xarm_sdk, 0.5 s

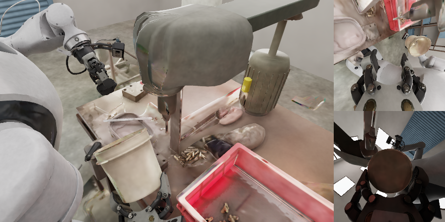R 175 -244 243, 54 82 20, -70 56 -43, 112. L 305 45 294, 4 -78 -63, -28 -61 74, 62. Camera 13 -484 687, 55 53 -64, 69 -72 0
right.set_servo_cartesian([174.7, -244.4, 242.7, -65.4, 61.6, -11.3])
right.set_gripper_position(792)
left.set_servo_cartesian([305.2, 45.0, 294.3, 130.4, -13.8, -8.9])
left.set_gripper_position(434)

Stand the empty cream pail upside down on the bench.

right.set_servo_cartesian([195.6, -319.8, 247.0, -75.9, 51.5, -28.7])
right.set_gripper_position(714)
left.set_servo_cartesian([305.1, 45.7, 294.1, 130.5, -13.8, -8.9])
left.set_gripper_position(436)
